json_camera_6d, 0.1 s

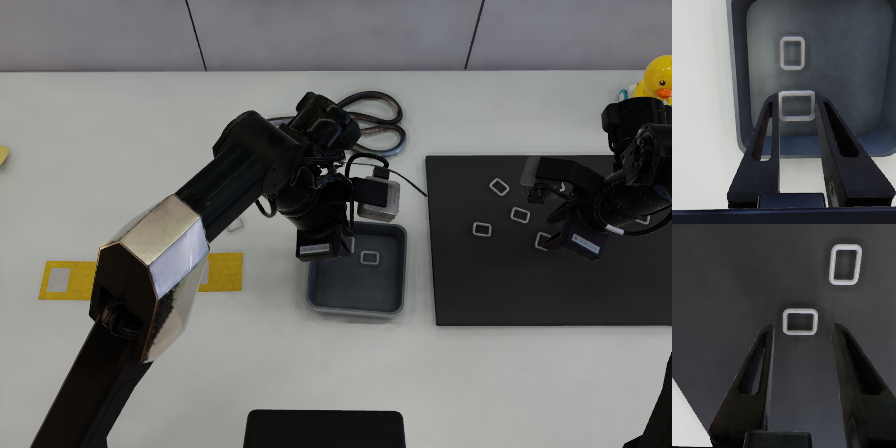R 282 9 888, -32 30 90, 36 -84 41, 36. L 12 22 872, 42 42 80, -9 90 -43, 24. Camera 855, 0 -42 -91
{"right": {"position": [0.282, 0.009, 0.888], "rotation": [-0.877, -0.452, -0.163, 0.358, -0.841, 0.406], "gripper": 0.036}, "left": {"position": [0.012, 0.022, 0.872], "rotation": [0.904, -0.109, -0.413, -0.087, 0.900, -0.428], "gripper": 0.024}}

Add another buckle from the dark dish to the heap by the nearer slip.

{"right": {"position": [0.282, 0.009, 0.888], "rotation": [-0.877, -0.453, -0.162, 0.360, -0.840, 0.406], "gripper": 0.037}, "left": {"position": [0.010, 0.019, 0.870], "rotation": [0.903, -0.117, -0.413, -0.079, 0.901, -0.427], "gripper": 0.000}}
